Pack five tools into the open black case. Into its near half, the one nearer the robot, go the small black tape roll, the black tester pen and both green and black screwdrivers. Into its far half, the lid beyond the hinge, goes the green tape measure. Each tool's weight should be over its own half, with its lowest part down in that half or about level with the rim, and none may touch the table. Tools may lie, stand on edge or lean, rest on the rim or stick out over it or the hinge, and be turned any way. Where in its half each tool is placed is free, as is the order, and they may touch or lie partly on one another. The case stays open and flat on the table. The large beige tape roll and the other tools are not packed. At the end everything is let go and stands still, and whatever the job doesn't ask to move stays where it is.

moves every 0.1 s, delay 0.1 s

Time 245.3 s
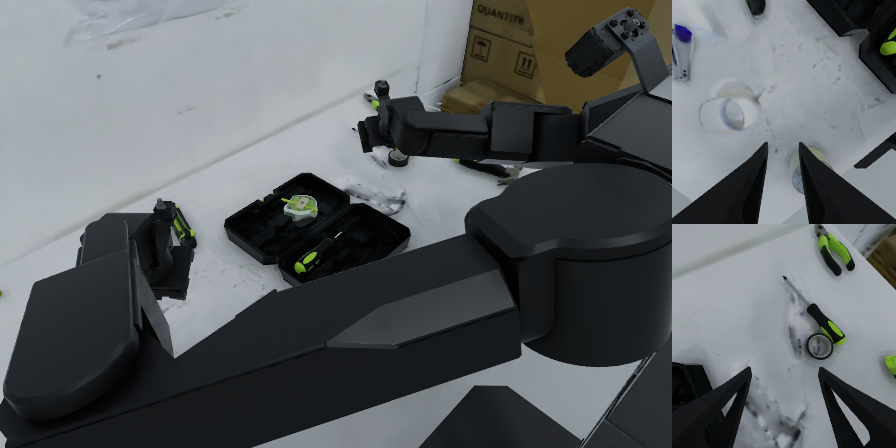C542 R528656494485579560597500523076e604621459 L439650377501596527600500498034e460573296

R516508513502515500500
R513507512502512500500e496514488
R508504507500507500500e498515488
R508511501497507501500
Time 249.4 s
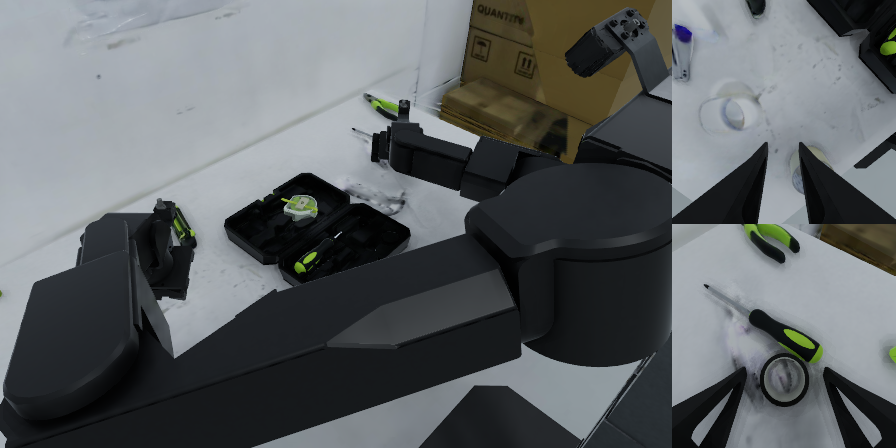C542 R541674508506574566599501490087e599639442 L439650377501596527600500498034e460573296

hold
hold
R499500500500500500460
R499500500500500500460
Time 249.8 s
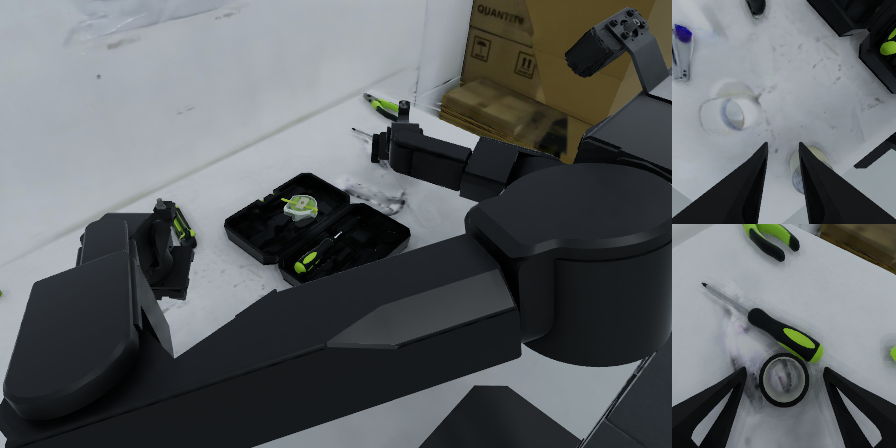C542 R541675508506575566599501490080e599639441 L439650377501596527600500498034e460573296

R499500500500500500460
R499500500500500500460
R499500500500500500460
R499500500500500500460
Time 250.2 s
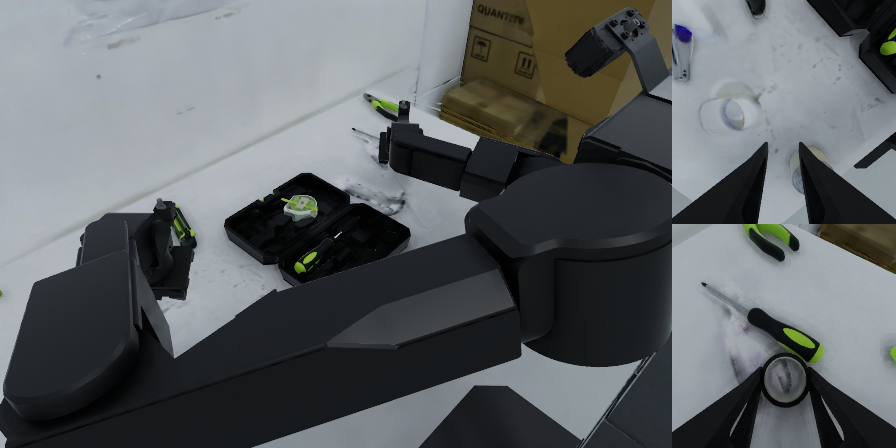C542 R541675508506575566599500490050e599639441 L439650377501596527600500498034e460573296

R499500500500500500460
R499494500
R499489500
R499479500
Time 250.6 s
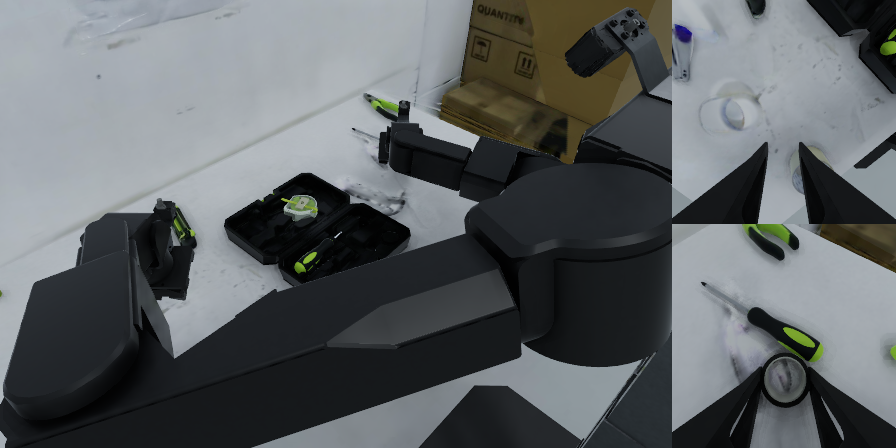C542 R541675507507576565599501489050e599638442 L439650377501596527600500498034e460573296

R498471501
R497459502504499500490
R495448501505499501490
R493460504506498502490e501492510
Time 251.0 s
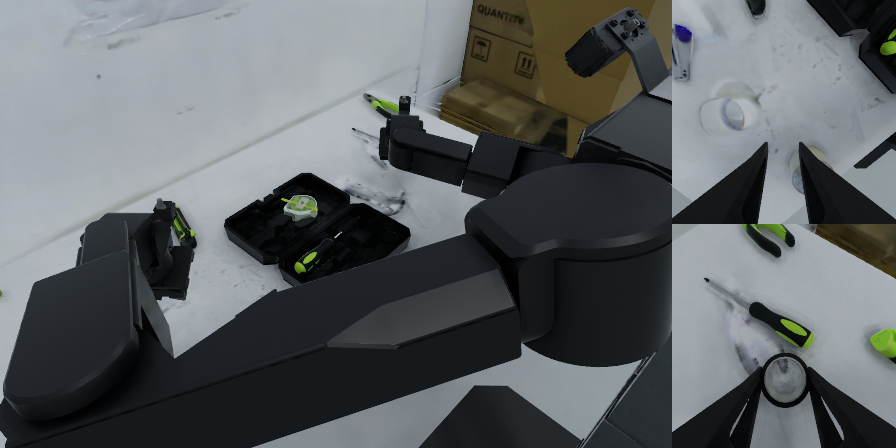C542 R542668503509578562599498488050e600636445 L439650377501596527600500498034e460573296

R495478506506498501490e500499501
R501494503
R499498499
R499498499
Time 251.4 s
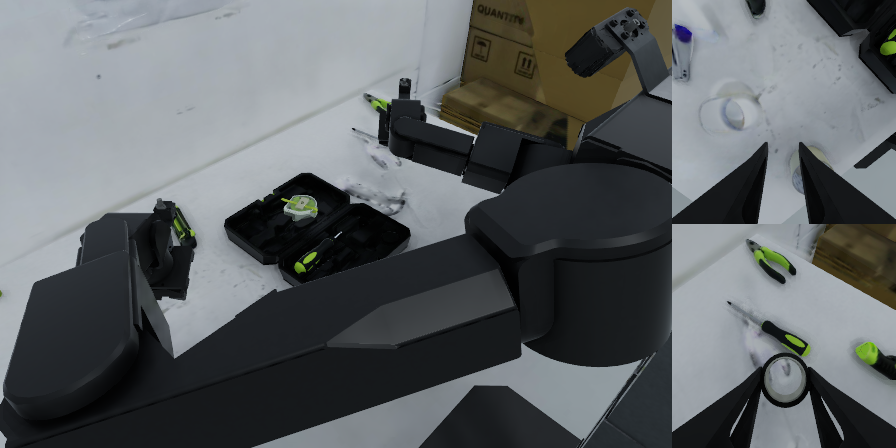C542 R540660505507575566599500489050e600634447 L439650377501596527600500498034e460573296

R499498499
R499498500
R499498500
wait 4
R496494490500494500490
R492490481500490500490
R488488472502485501490
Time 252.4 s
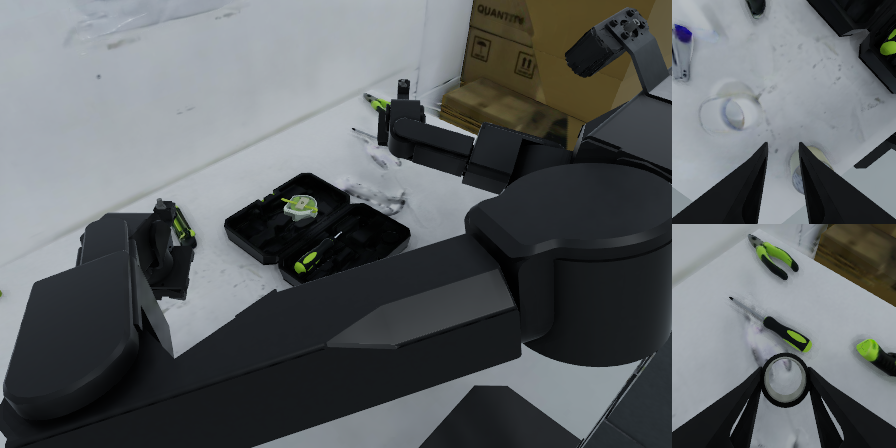C542 R539659502504576565600500493050e601634447 L439650377501596527600500498034e460573296

R491489472502484501490e517510493
R494492475501487500490e514510492
R492496472500487501490
R489494471501485501490
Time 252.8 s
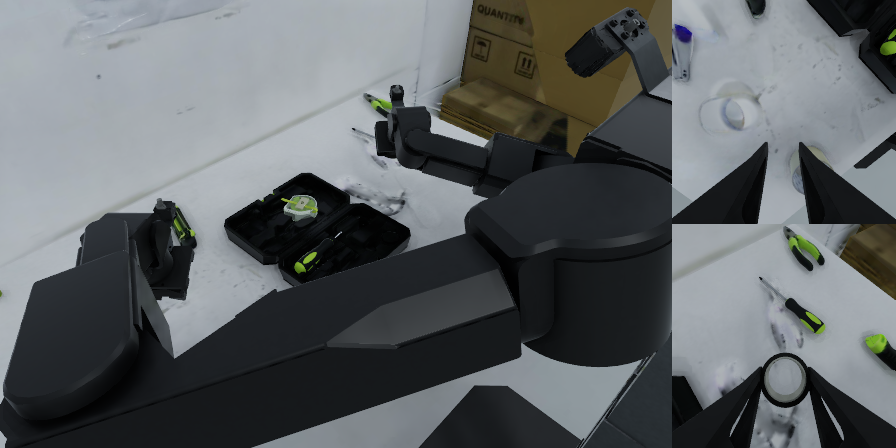C542 R534657491491576565599500513050e605638444 L439650377501596527600500498034e460573296

R490495471501486501490
R492498472501486500490
R492499470500485500490
R493500472500487500490
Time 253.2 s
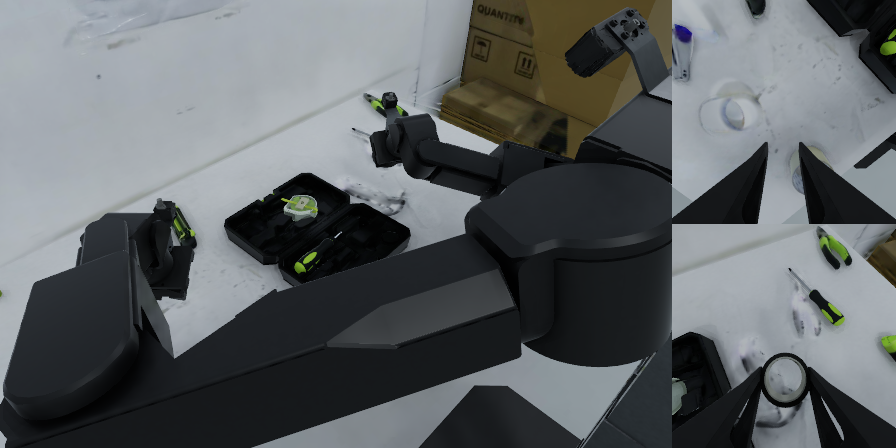C542 R529655479478575563595501532050e607640442 L439650377501596527600500498034e460573296

R492499471500486500490
R490499469500485500490
R493499472501487500490
R493501471500486500490
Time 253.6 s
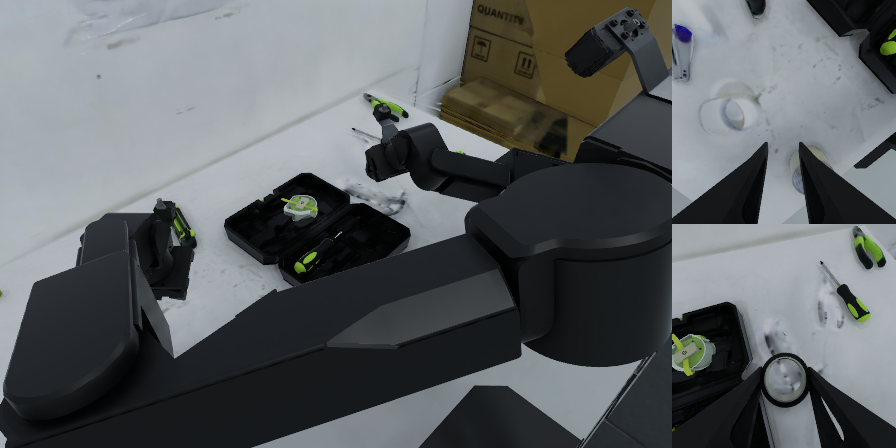C542 R524655467467574558587501549050e609642440 L439650377501596527600500498034e460573296

R491501468500484500490
R493500472500487500490
R493504471500487499490
R490506469500485499490
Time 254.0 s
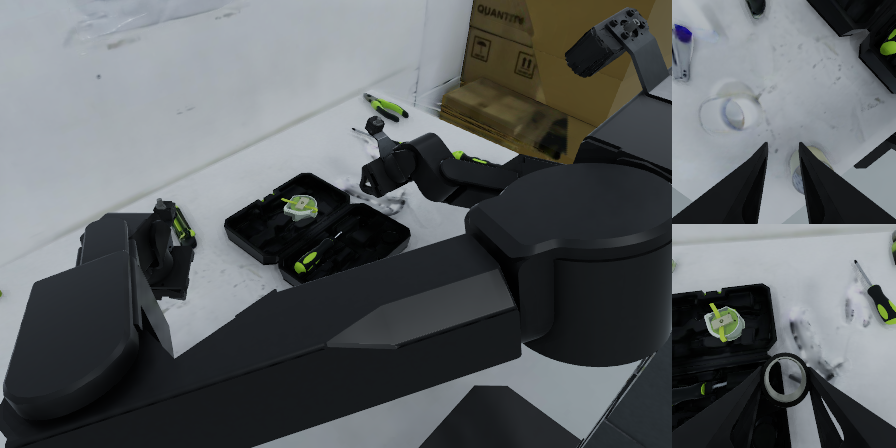C542 R520655455456574551576501565050e610643439 L439650377501596527600500498034e460573296

R492507470500486499490
R494513474500488500490
R494517476499489500490
R497520478499491499490
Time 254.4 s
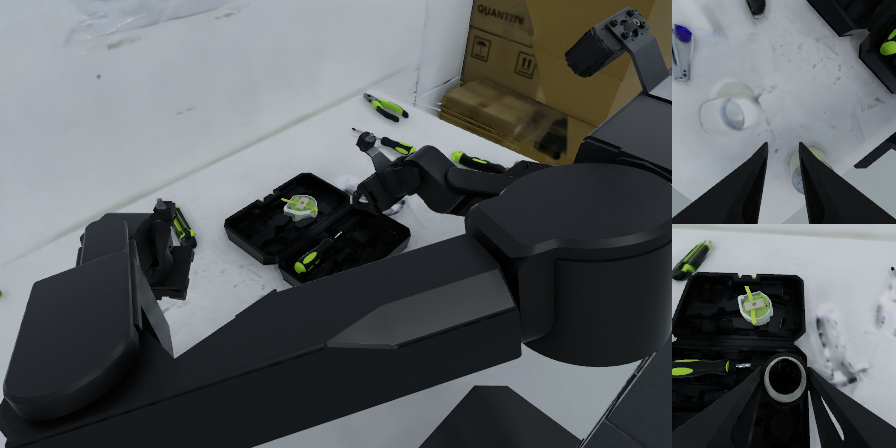C542 R516658445447573543564500577050e611644437 L439650377501596527600500498034e460573296

R499513488499495499490
R501514495
R501516498
R503519496
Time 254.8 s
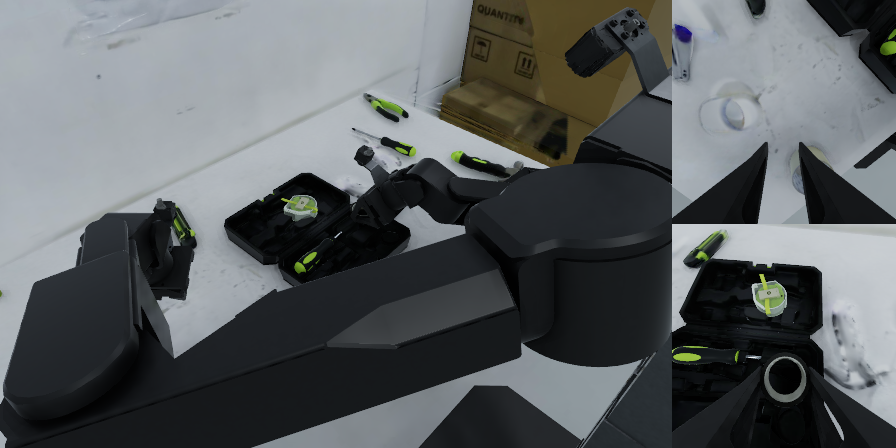C542 R515662441444573540559501581050e612645436 L439650377501596527600500498034e460573296

R502517496
R500513496
R500512497
R501512497
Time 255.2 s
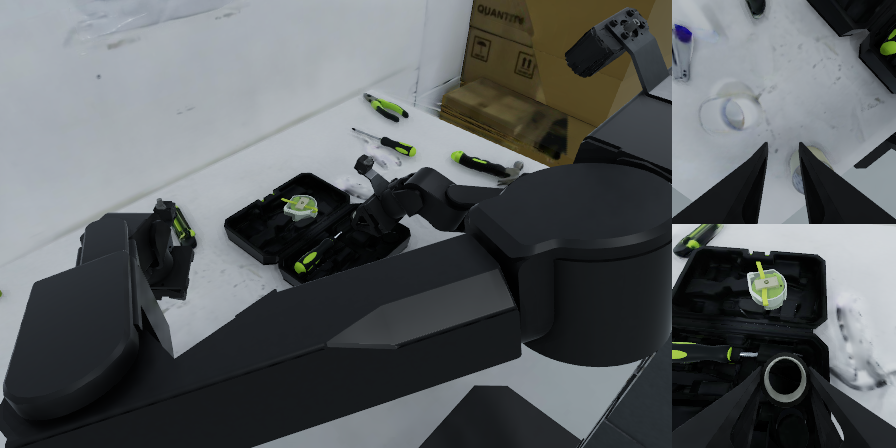C542 R515667441445573540559500581050e613646434 L439650377501596527600500498034e460573296

R501512497
R501511497
R501508498
R501506498
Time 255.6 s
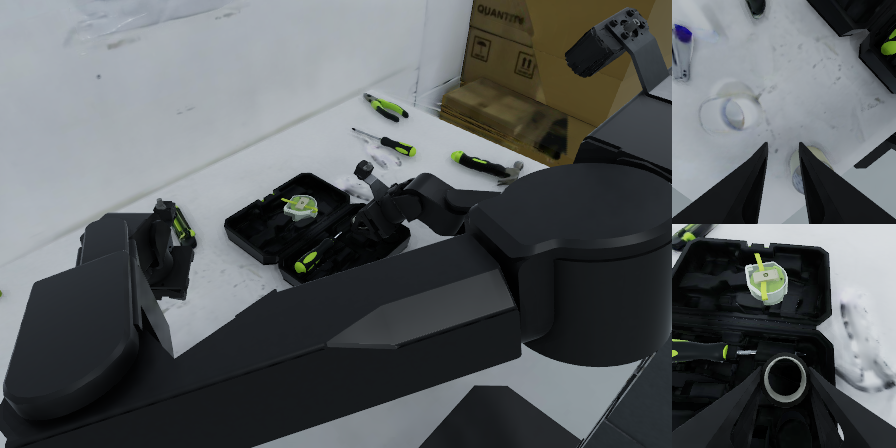C542 R515669441445573540559500581050e614647433 L439650377501596527600500498034e460573296

R501504498
R501504498
R501503498
R501503498
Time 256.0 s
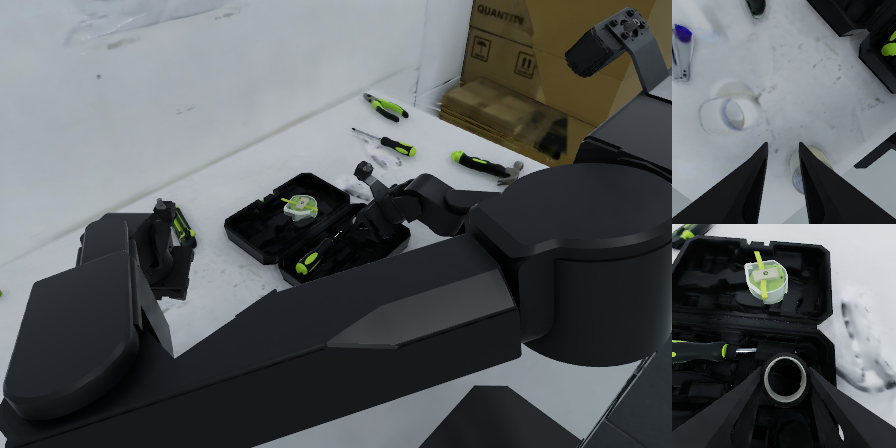C542 R515670441445573540559500581050e614647433 L439650377501596527600500498034e460573296

R500503498
R500503498
R501503498
R501503499
R501504499
R501504499
R501504499
R501504499499500499514
R501504499499500499514
R501502499500500499513
R501502499
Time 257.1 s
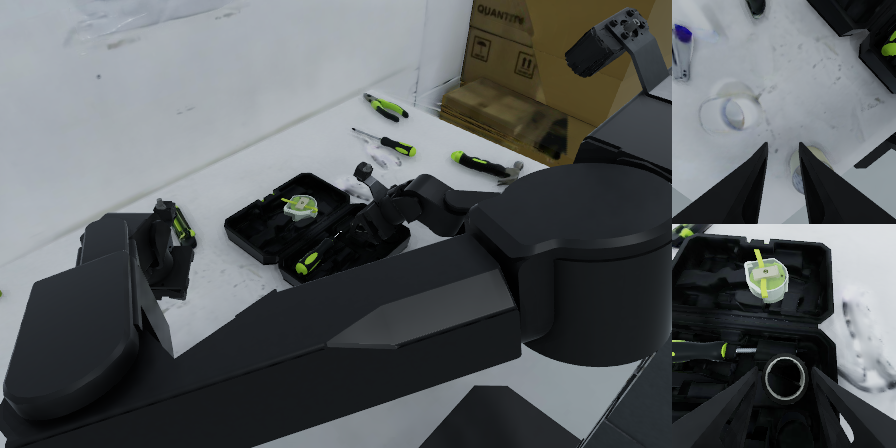C542 R515670440445574539559500581061e614647433 L439650377501596527600500498034e460573296

R500502498
R500502498
R500502498
R501502499
R501502499
hold
hold
R501502499
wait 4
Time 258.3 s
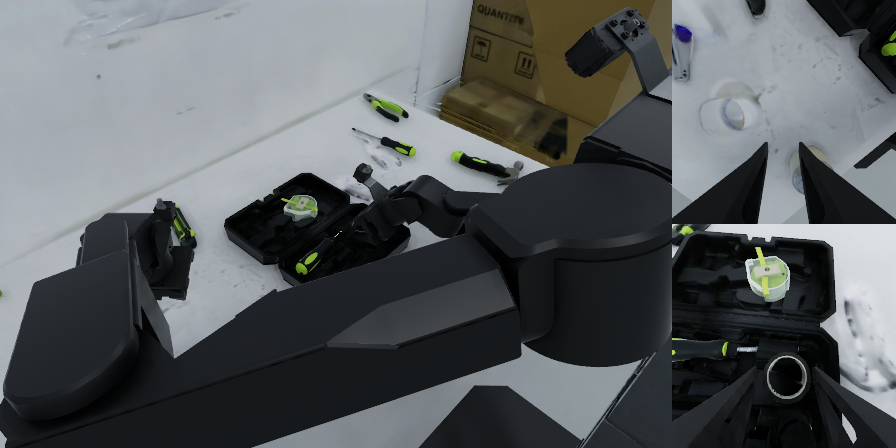C542 R515670440445574539559500581063e614647433 L439650377501596527600500498034e460573296

hold
R500492500
R500484500
R500468510
R499454519501499502500
R501456534501499502500
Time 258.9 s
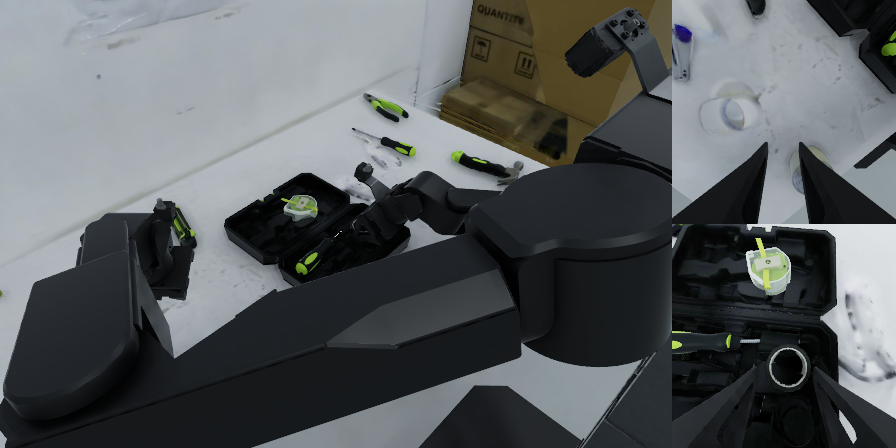C542 R517668439449578536558501581063e614646435 L439650377501596527600500498034e460573296

R505467544501500502500
R511478546501502500500
R507484532
R505485533501501501500
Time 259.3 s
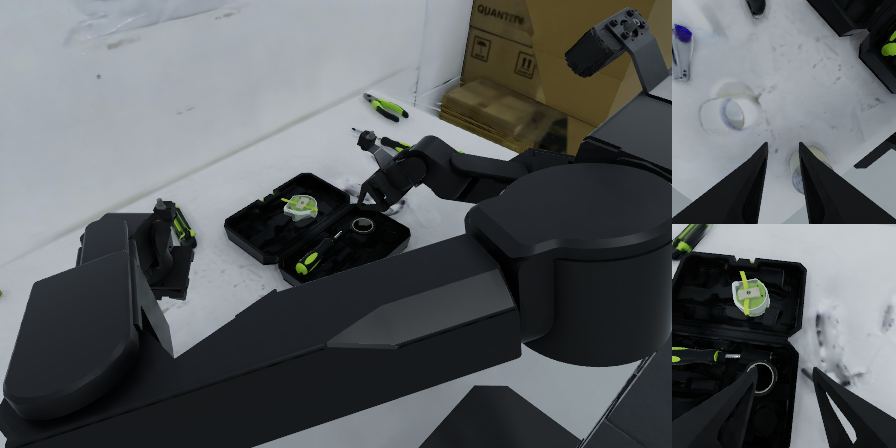C542 R519659451449579535558501582063e616640444 L439650377501596527600500498034e460573296

R506488536500500500500
R512487551502503499500
R508489540501503499500
R507491536
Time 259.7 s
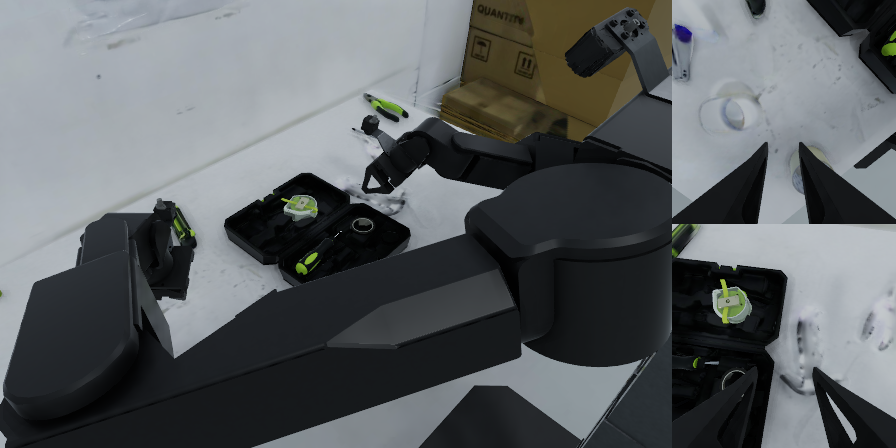C542 R522657461450580533557501582063e620636449 L439650377501596527600500498034e460573296

R507492537500501499500
R513491550501503498500
R509489540501503500500
R508491537501503500500
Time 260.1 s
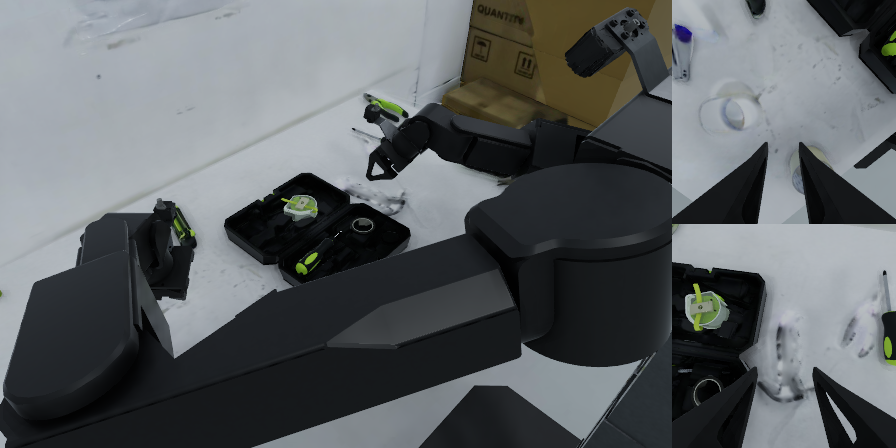C542 R525657472452582532556501583063e623631453 L439650377501596527600500498034e460573296

R508493536499500499500e507482515
R512490549500502498500e508478518
R511488543503504499500
R508491537501503500500
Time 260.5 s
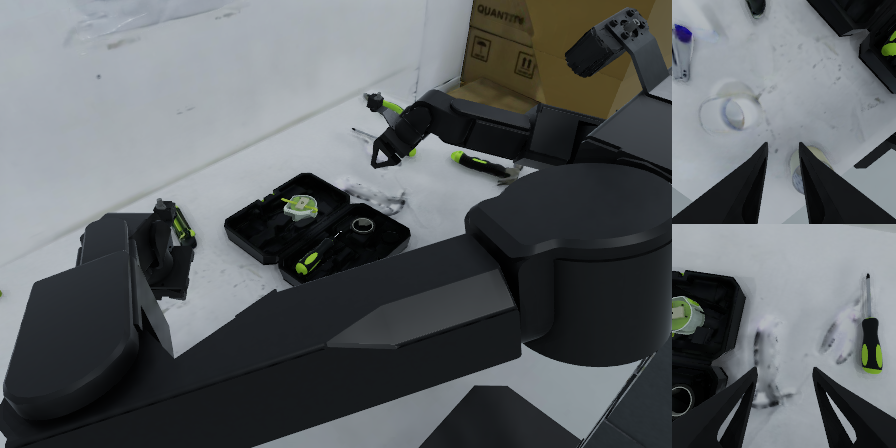C542 R528657484455584530556501583063e625626457 L439650377501596527600500498034e460573296

R508494535499500499500
R513492548
R511488541502504500500
R510493537500503499500
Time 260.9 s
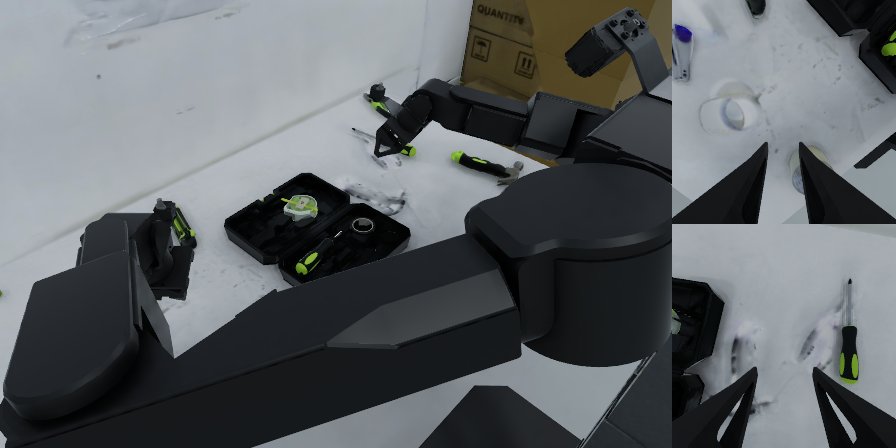C542 R530658495456585529556501583063e626622460 L439650377501596527600500498034e460573296

R507495536499501499500
R511495545500503499500
R511493537500503500500
R510496531500503500500
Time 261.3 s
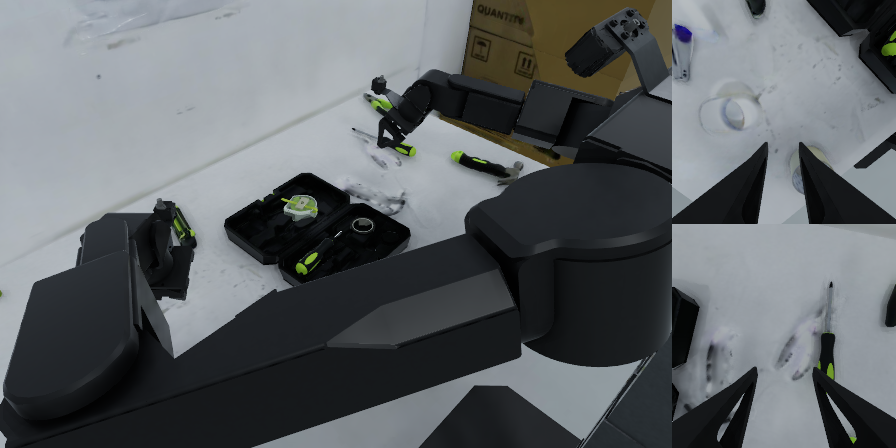C542 R533660505459587527555501583063e626618463 L439650377501596527600500498034e460573296

R507497526
R506497525500502500500
R505496522
R504494520
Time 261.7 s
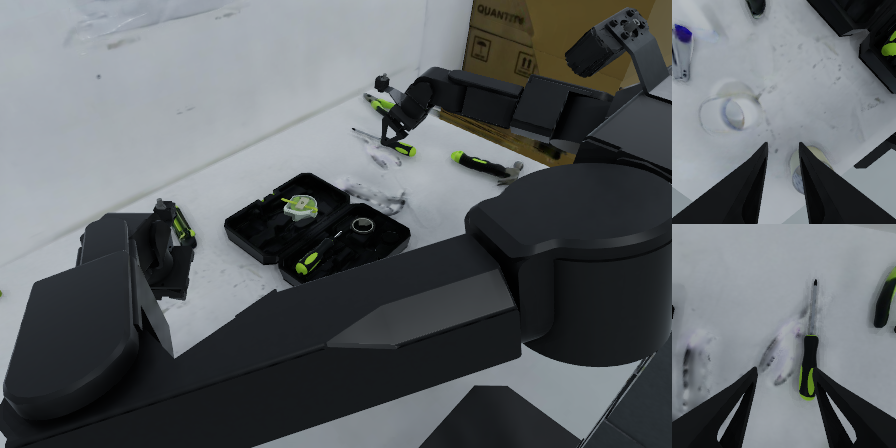C542 R535662512460588526556500583063e625616465 L439650377501596527600500498034e460573296

R502494515
R502494513500501500500
R501493513
R499492513
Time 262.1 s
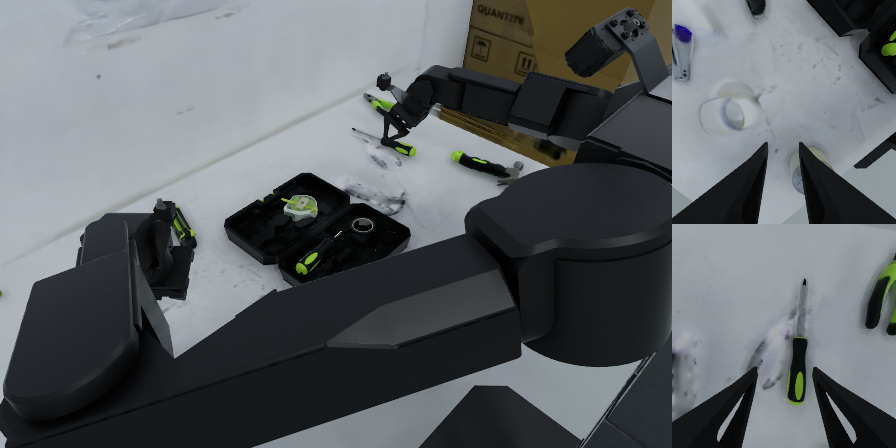C542 R537663516461588526557500582063e624615465 L439650377501596527600500498034e460573296

R499494511
R499495508
R498493506
R497491504
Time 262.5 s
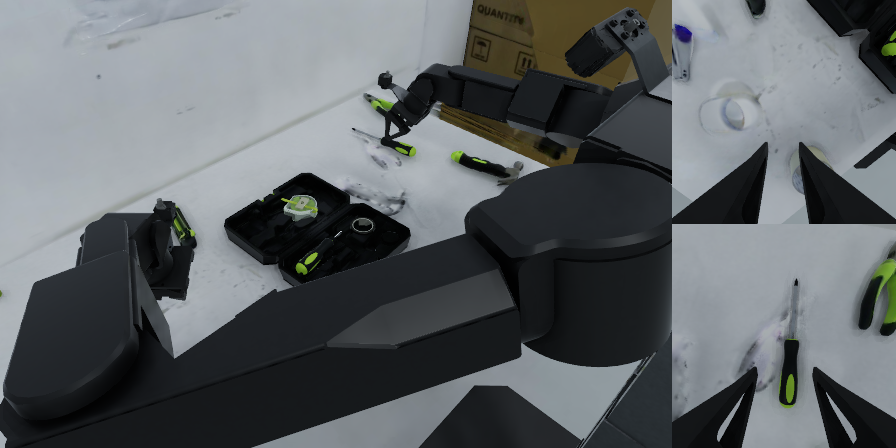C542 R538664519462589526557500582063e623614466 L439650377501596527600500498034e460573296

R496490504
R496490504
R496491504
R497491504
R497491504
R497491504
R496491503
R497491504
R497493503
R498494503
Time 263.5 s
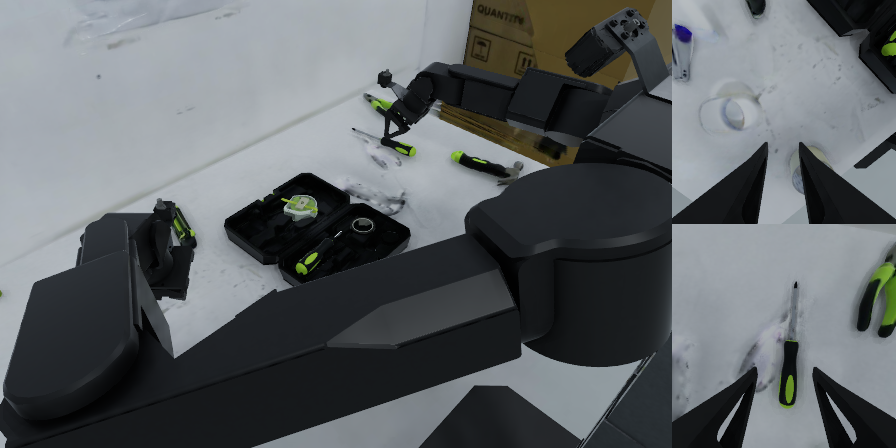C542 R538663519462589526557500582063e623613466 L439650377501596527600500498034e460573296

R498494502
R498494503
R498494502
R498495502
R498494502
R498494502
R498494502
R498495502
R498495502
R498495502
R498495502
R500505504500503501500
R503515507500506500500
R506517505499506499500
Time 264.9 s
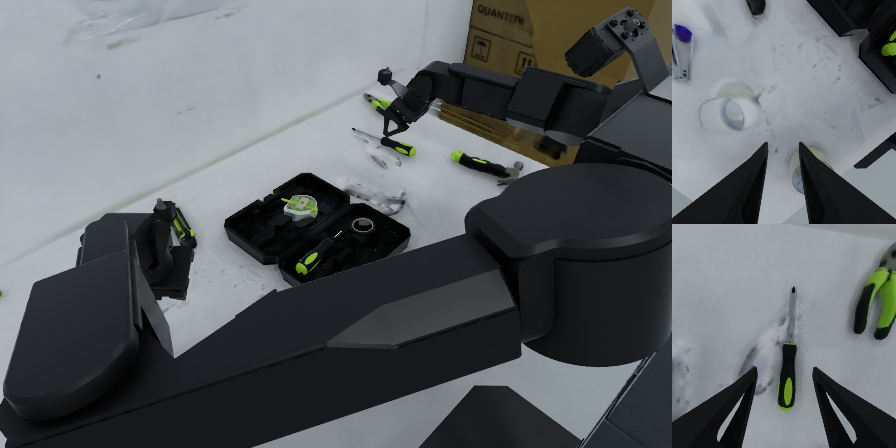C542 R538663521461588528559500581063e623613466 L439650377501596527600500498034e460573296

R500518500499503499500
R497517498500502500500
R499520499
R501519498
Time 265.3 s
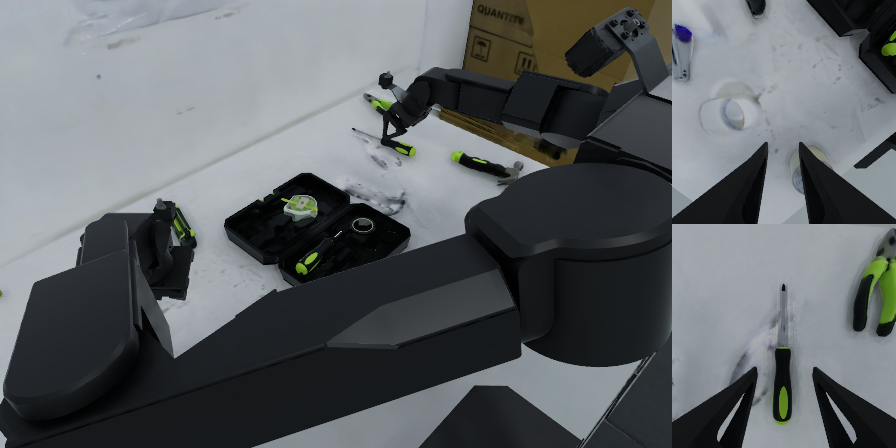C542 R537667523461587530563501578063e621614466 L439650377501596527600500498034e460573296

R502515497499501498500
R501513497
R499513497
R499515497
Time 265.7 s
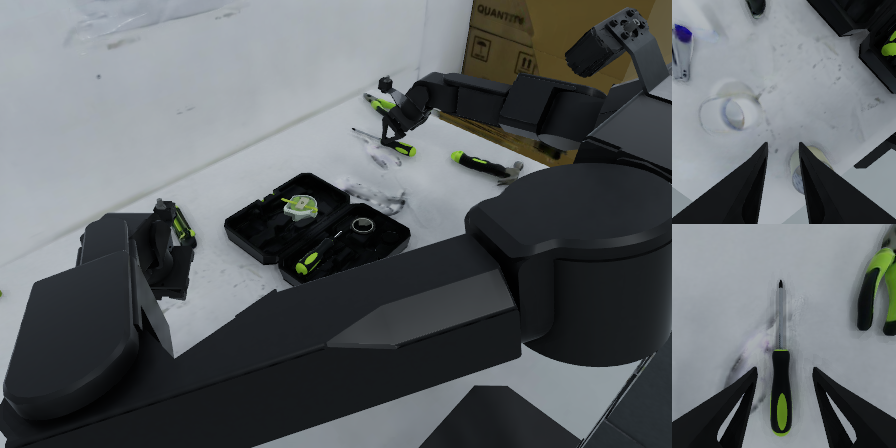C542 R537670524462587530564501577063e619615465 L439650377501596527600500498034e460573296

R499514498
R499512498
R500509497
R500505497
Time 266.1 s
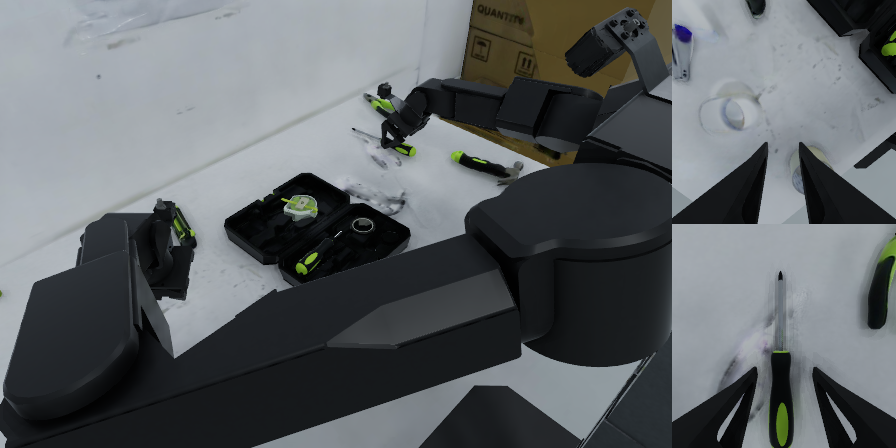C542 R537674524463588530564502577063e618615465 L439650377501596527600500498034e460573296

R500504497
R499504497
R499504497
R499504497
R499504497
R499504497
R499503497
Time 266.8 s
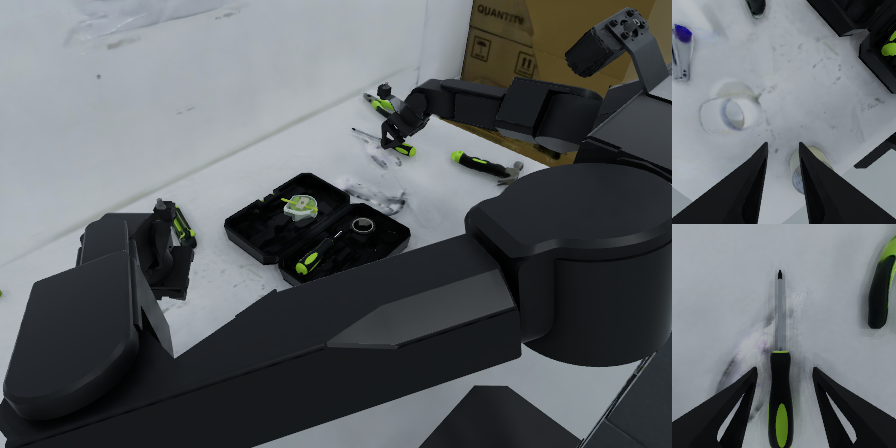C542 R537674524463588530564501577063e618616465 L439650377501596527600500498034e460573296

R500502499
R501502499
R501502499
R501502499
hold
R501502499
R501502499
hold
R501502499
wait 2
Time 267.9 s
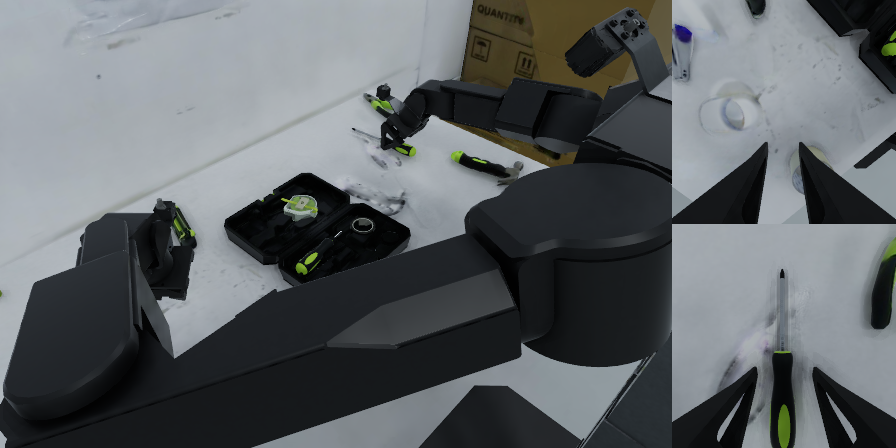C542 R537674523463588530564501577063e618616465 L439650377501596527600500498034e460573296

hold
hold
R500499500500500500460
R500499500500500500460
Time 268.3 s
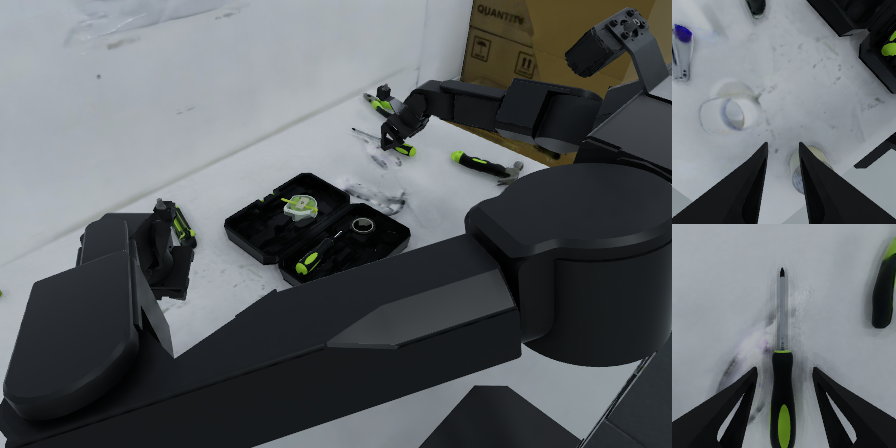C542 R537674523463588530564501577056e618616465 L439650377501596527600500498034e460573296

R500500500500500500460
R500500500500500500472
R500500500500500500477
R500500500500500500477
